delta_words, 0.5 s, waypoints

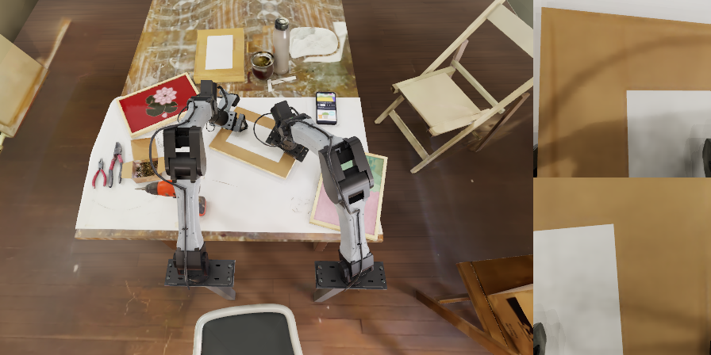R 54 889 582, -3 94 33, 86 20 -48, 98. L -144 907 711, 43 83 35, 86 -26 -43, 96. Camera 933, -2 89 46, 100 2 0

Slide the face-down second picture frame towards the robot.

R left 35 up 31 near 66 cw 9 tipleft 10 close 1 L right 55 up 3 near 64 tipnear 6 cw 17 tipright 3 close 1
